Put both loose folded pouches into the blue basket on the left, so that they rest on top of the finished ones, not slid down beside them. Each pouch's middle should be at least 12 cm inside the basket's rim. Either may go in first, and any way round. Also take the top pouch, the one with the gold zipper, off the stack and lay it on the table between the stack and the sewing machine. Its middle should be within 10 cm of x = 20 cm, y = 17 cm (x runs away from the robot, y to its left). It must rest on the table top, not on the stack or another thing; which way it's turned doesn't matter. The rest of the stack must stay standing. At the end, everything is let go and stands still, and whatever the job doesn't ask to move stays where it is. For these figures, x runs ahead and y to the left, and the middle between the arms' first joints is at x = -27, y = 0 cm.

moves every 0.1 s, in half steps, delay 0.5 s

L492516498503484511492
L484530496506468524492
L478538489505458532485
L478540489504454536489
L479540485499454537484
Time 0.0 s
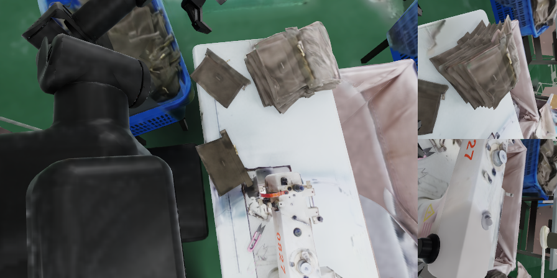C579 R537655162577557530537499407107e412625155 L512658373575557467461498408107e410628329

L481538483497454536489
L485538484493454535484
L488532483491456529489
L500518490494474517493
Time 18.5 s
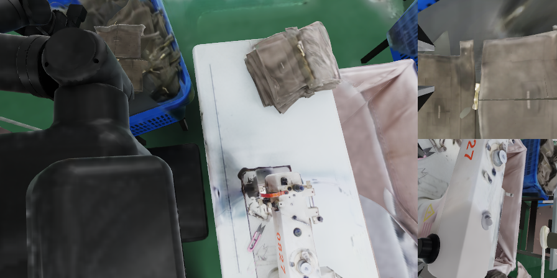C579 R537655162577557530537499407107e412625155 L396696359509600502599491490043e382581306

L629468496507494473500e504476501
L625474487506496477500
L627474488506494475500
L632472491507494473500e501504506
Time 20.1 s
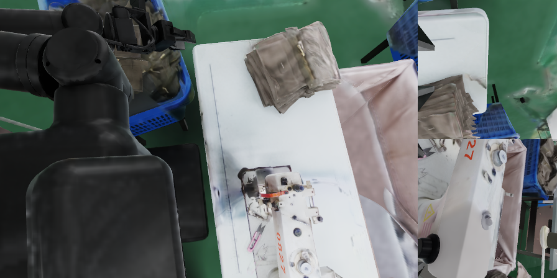C579 R537655162577557530537499407107e412625155 L493660357570565530569427496043e384588310

L634508518509498480500
L629522527509498482500
L612526531508498485500
L596526529507498487500
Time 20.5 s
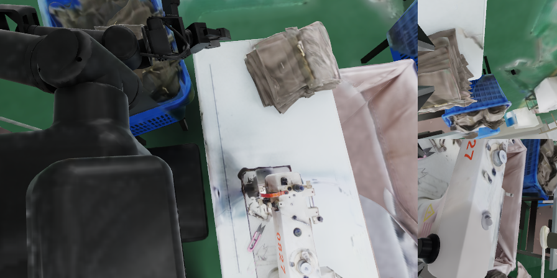C579 R537655162577557530537499407107e412625155 L519655357579549537555417491043e394611322

L554512515504498493500e549538500
L518504502e516516494
hold
hold
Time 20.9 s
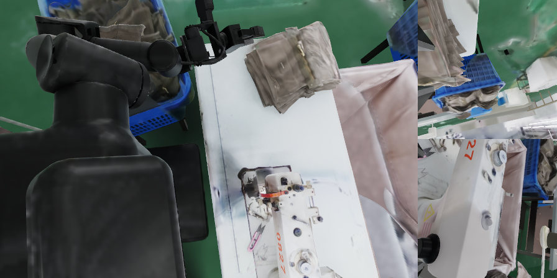C579 R537655162577557530537499407107e412625155 L544658362584536541544412486043e412630330

hold
L498506500500502502500
L498510500
L498506501
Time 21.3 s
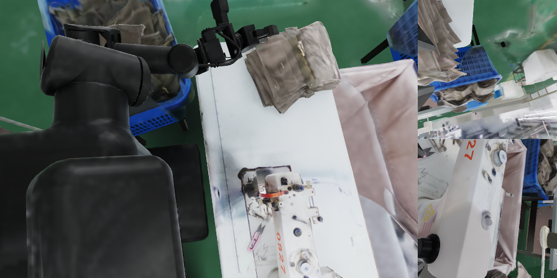C579 R537655162577557530537499407107e412625155 L551660364585532543541410485043e420636330

L500508500
L500510500
L500508500
L500506500
L500508498
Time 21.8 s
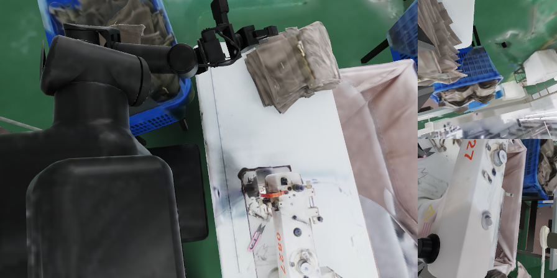C579 R537655162577557530537499407107e412625155 L550661364585532542542411484043e420636331

L500506498
L500508498
L500510500
L500500500
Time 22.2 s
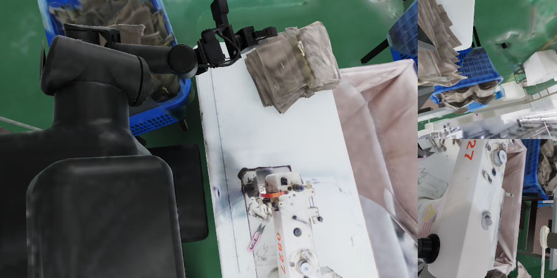C579 R537655162577557530537499407107e412625155 L550662365585533542542411484043e420636330

L500500500
hold
hold
hold
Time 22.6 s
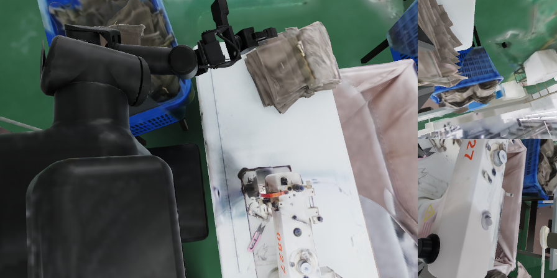C579 R537655162577557530537499407107e412625155 L551663364585532542542410484043e421636330

L494494515
L489488530
L484492541
L483500543
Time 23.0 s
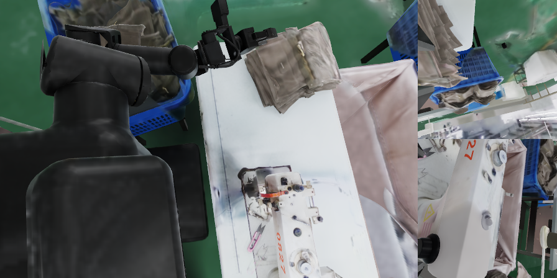C579 R537655162577557530537499407107e412625155 L551663364585533542542411484043e420636331

L489510528
L496510509
L503508486
L508504475
L511500470
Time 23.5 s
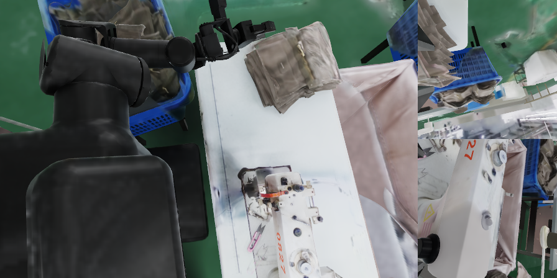C579 R537655162577557530537499407107e412625155 L548662371585533541542410485043e419634332

L514498468
L515498464
L516498461
L516498459e512524476
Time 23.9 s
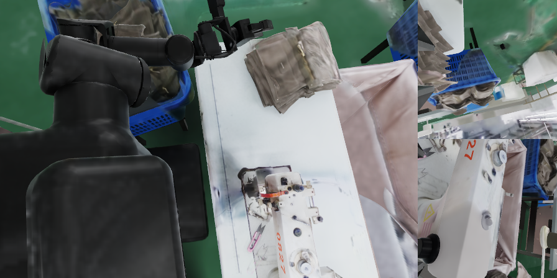C579 R537655162577557530537499407107e412625155 L548664370585533542543411484043e419634332

L516496461e512524476
L512498466
L510496474
L506498485
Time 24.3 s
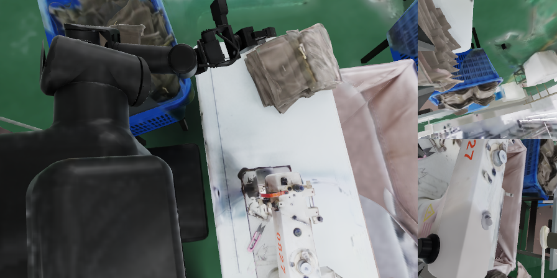C579 R537655162577557530537499407107e412625155 L551664364585533542543411484043e421637330

L503496495
L500498500
hold
L498484501
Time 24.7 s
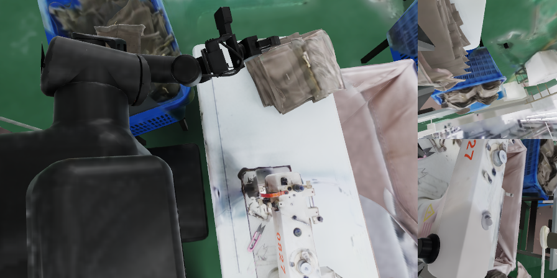C579 R537655162577557530537499407107e412625155 L553664358585533542543411484043e423640327

L497470505
L506468475500498498500
L517474440499498498500
L531492407491502496500
L537504398485502492500
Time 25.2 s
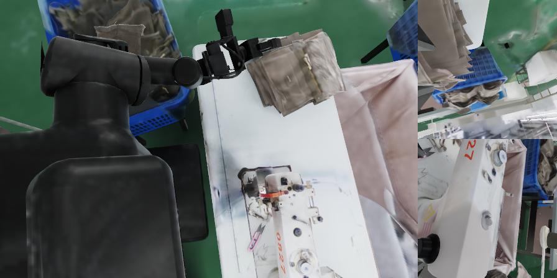C579 R537655162577557530537499407107e412625155 L553663356585533542542411485043e424641326

L541510393483500492500
L541512393485500494500e545542426
L541512393485500494500
L540512394483500494500
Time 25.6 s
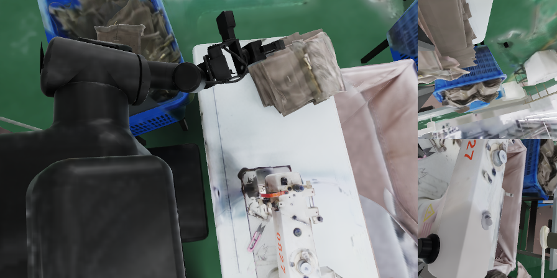C579 R537655162577557530537499407107e412625155 L556659347584533542542410486043e426644321

L540514394483500494500
L540514396485500494500e552518457
L536528410488500497500e551512475
L535540422494502499500
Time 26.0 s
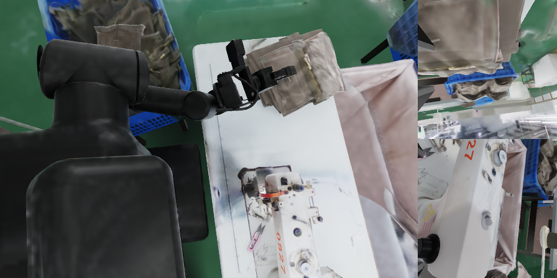C579 R537655162577557530537499407107e412625155 L564661326586533539537407496043e434652309

L523556458
L513562489
L503540503e511500521
L500512502e509500523
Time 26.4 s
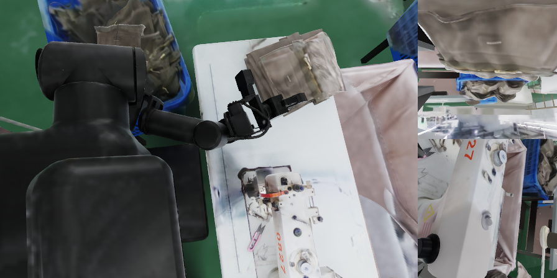C579 R537655162577557530537499407107e412625155 L571665306587534536534406506043e443656297

hold
hold
hold
hold
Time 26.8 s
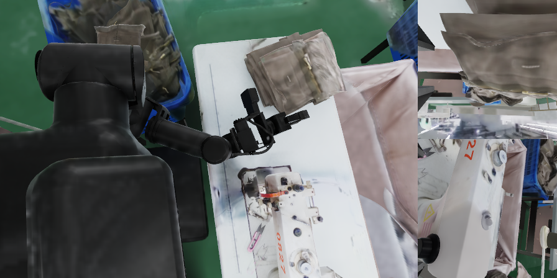C579 R537655162577557530537499407107e412625155 L574675301587534536534406508043e447657294

L499514504498502500500
L499526504
L495526511
L494518517e506496545
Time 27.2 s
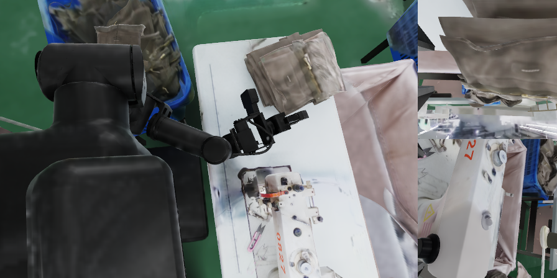C579 R537655162577557530537499407107e412625155 L575675301587534535534406507043e448657297

L492508525e507494557
L494496523
L490490524
L489492530
L489492528
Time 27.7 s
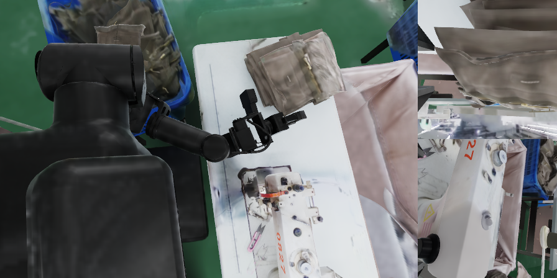C579 R537655162577557530537499407107e412625155 L574679303587535535534406509043e447656300

L490492526e492490533
L494494515e496494526
L499494504
L501496496
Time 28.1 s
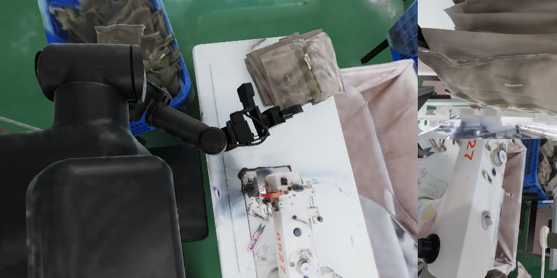C579 R537655162577557530537499407107e412625155 L572679308587534534534406508043e447655307

hold
hold
hold
L509488469494500515500
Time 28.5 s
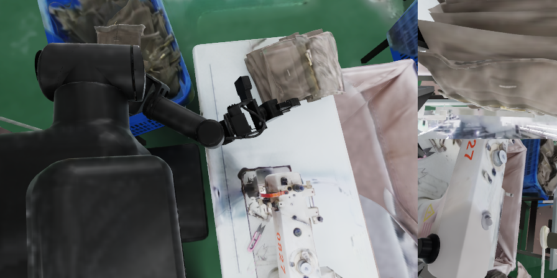C579 R537655162577557530537499407107e412625155 L571678312587534534534406507043e446654311

L519478441489500530500
L539466448484500541513
L548474473481498553513
L560470500483498553523
L563476513483498553517
L562484523482498549525
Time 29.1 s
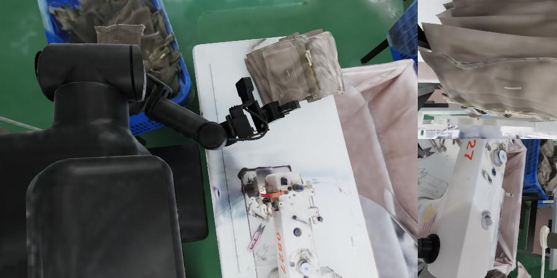C579 R537655162577557530537499407107e412625155 L572677306582547533546412511043e453654310

L541484516491498529518
L540496520495500513511e533504374
L519516507493500513500e517504403
L502514509492496506500
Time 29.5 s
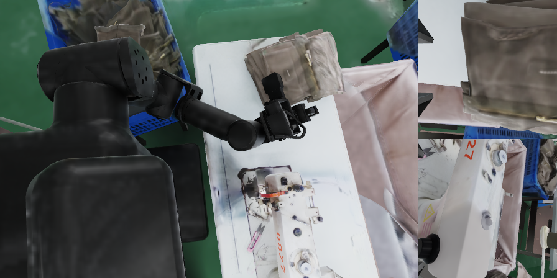C579 R537655162577557530537499407107e412625155 L580675303554581524578442522068e473653305

L499504506
hold
hold
hold
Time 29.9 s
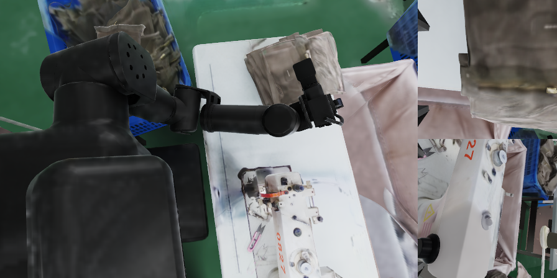C579 R537655162577557530537499407107e412625155 L588673305543588520585453523085e485651296

L532504512502496499460
L564508524505494495460
L569518531508496494460
L558530531507496496460e542474529
L525534533502496499460e519486540
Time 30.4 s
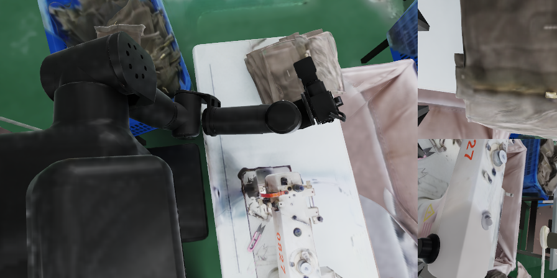C579 R537655162577557530537499407107e412625155 L589674306542589519586455525085e487650293

L501524537504500501469
L491514537502500500487
L487506536
L488500540e489496553
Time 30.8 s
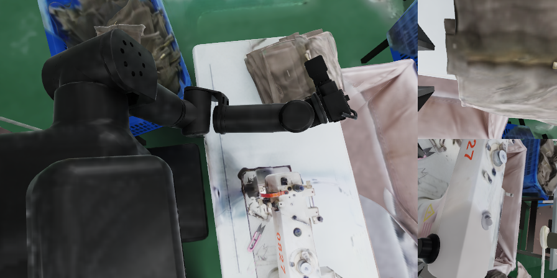C579 R537655162577557530537499407107e412625155 L601678311544587523583451527031e493647295

L488498540e490494559
L495496528
L501496506
hold
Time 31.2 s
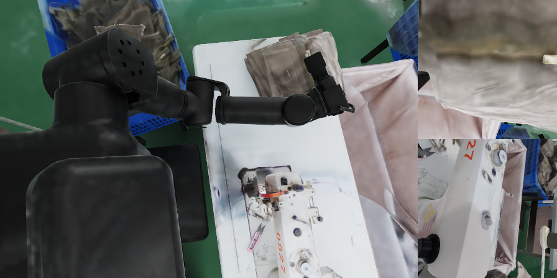C579 R537655162577557530537499407107e412625155 L601681318544586524583450526000e494646302

hold
hold
L488492491
L476486482
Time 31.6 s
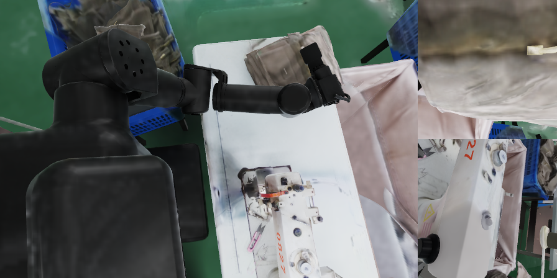C579 R537655162577557530537499407107e412625155 L599681323544586524583451526000e492646308

L462488480
L454488487e464510528
L464494504e472502540
L479500518
L486502525
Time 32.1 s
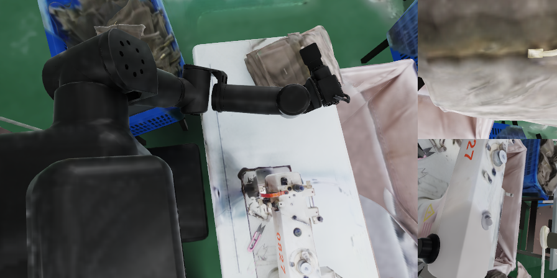C579 R537655162577557530537499407107e412625155 L597680321544586524583450526000e490646309

L487500528
L493500519
L496500507
hold
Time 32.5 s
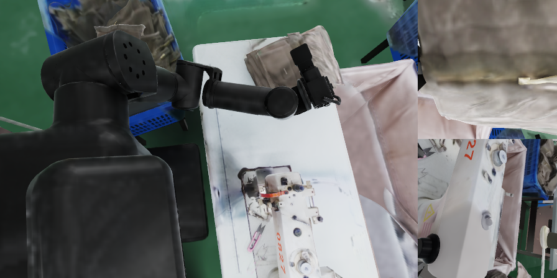C579 R537655162577557530537499407107e412625155 L590678321544586524583450526000e485647313

hold
hold
hold
L497468489504502493514
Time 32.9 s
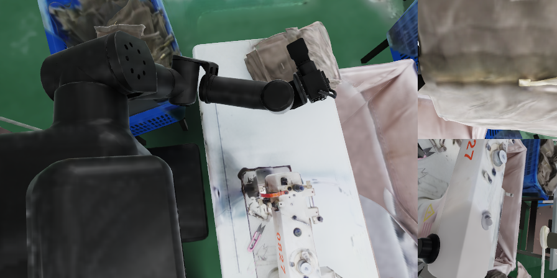C579 R537655162577557530537499407107e412625155 L589678325544586524583450526000e483648316

L494436476508502485513
L466424486517504471526
L437430503527506463519
L411454528532508462523
L403466542530510462515
L407486568526508471512
L420494585519506480506
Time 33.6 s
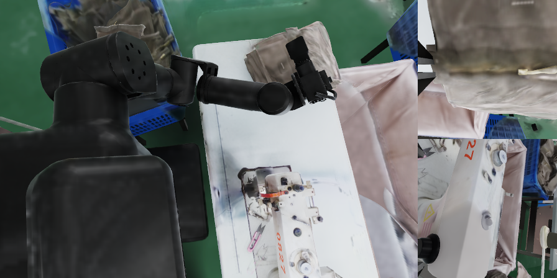C579 R537655162577557530537499407107e412625155 L586666323555578530576439521017e476648318

L433500599513504487500e390450547
L440502605513502491500e402446538
L442504611512502493500
L444502610512502493500
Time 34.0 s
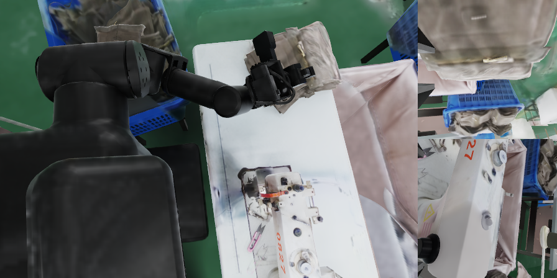C579 R537655162577557530537499407107e412625155 L572658330574555540558419503039e455648326

L445502608512502493500
L443508606510502494500
L461530569507500498500e464484489
L480552532e488512481
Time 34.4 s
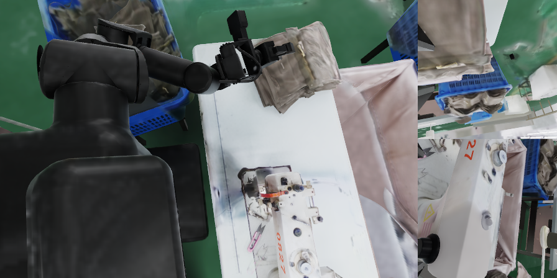C579 R537655162577557530537499407107e412625155 L559657350581542541548413493043e434638336

L494540507
L500514502
hold
hold
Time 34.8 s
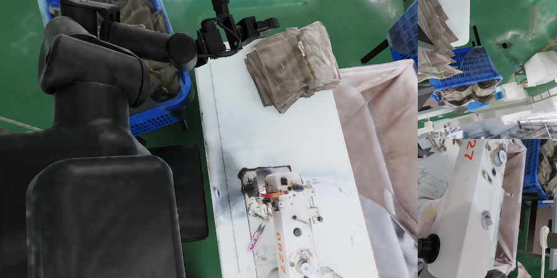C579 R537655162577557530537499407107e412625155 L549658371585533542542411485043e421627340

hold
hold
hold
L505500489
